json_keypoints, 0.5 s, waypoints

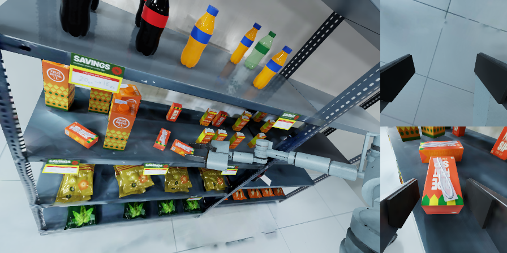R 601 -553 28, 66 56 -50, 64 -77 0, 65. L 318 418 -360, 24 3 -97, 0 -100 -3, 88. Base. Head -42 52. Camera 333 -26 614, 42 -66 -62, -52 -74 43
{"right": {"points": [521.4, -619.3, 88.2, 573.6, -519.9, 28.1, 628.3, -585.3, 28.0]}, "left": {"points": [288.6, 414.7, -244.1, 317.5, 363.8, -361.9, 317.6, 471.8, -359.0]}, "base": [0.0, 0.0, 0.000], "head": [-0.738, 0.907]}

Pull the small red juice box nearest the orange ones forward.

{"right": {"points": [521.7, -620.0, 88.2, 579.2, -527.6, 27.5, 622.6, -579.0, 27.5]}, "left": {"points": [288.7, 414.7, -244.0, 317.5, 364.4, -361.9, 317.7, 471.2, -359.0]}}
